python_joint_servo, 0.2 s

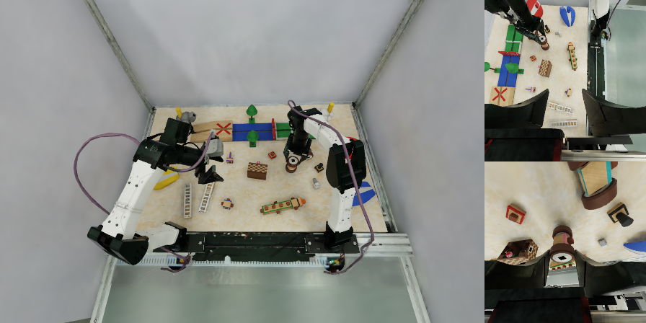R joints 17 116 97 -71 1 37, 347 -181 88, -1 -1 -100, -35 -94 1, 51. L joints -22 69 83 -71 51 48, 190 112 303, 4 -85 -53, -100 -6 3, 72. Camera -156 12 972, 49 4 -87, 1 -100 -4
right.servo_j([0.293, 2.030, 1.699, -1.240, 0.017, 0.645])
right.gripper.move(0.051)
left.servo_j([-0.386, 1.201, 1.446, -1.242, 0.882, 0.842])
left.gripper.move(0.072)

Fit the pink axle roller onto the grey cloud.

right.servo_j([0.286, 1.916, 1.730, -1.284, -0.028, 0.565])
right.gripper.move(0.010)
left.servo_j([-0.458, 1.255, 1.519, -1.145, 0.903, 0.931])
left.gripper.move(0.075)
